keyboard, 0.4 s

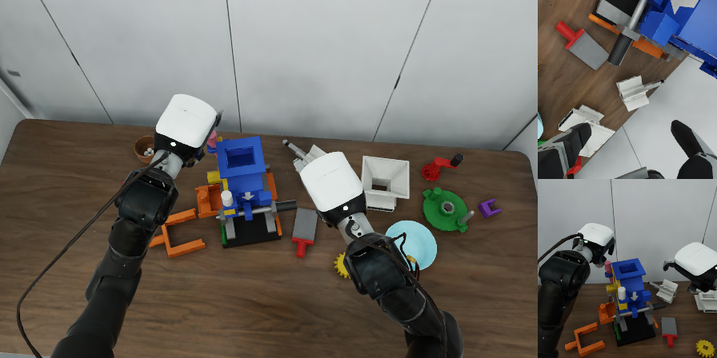R 80 760 356, 1 89 46, -59 -36 72, 76, tips -14 108 183, -9 205 177, -16 123 108, -30 128 112, -51 130 118. L -120 733 457, 9 95 30, 59 -29 75, 38, tips 48 133 169, 45 189 164, 39 129 100, 54 131 101, 76 130 103. Camera 1005, 0 90 44, 100 0 0

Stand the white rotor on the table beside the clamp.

R> d9 f29 w47 i3 e3 l7 z8 L> z7
